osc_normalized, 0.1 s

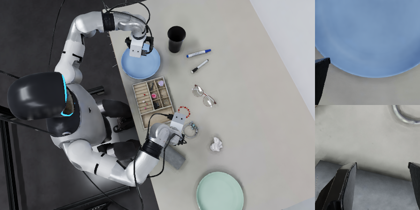R 335 -148 81, 18 4 -98, 82 -56 12, 44. L 290 268 113, -1 1 -100, -91 41 1, 83. Camera 241 -213 913, 7 25 -97, 97 -26 0

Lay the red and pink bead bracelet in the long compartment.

[0.048, 0.058, -0.002, 0.048, -0.050, -0.063, -0.09, 0.000, 0.000, 0.000, 0.000, 0.000, 0.000, -1.00]
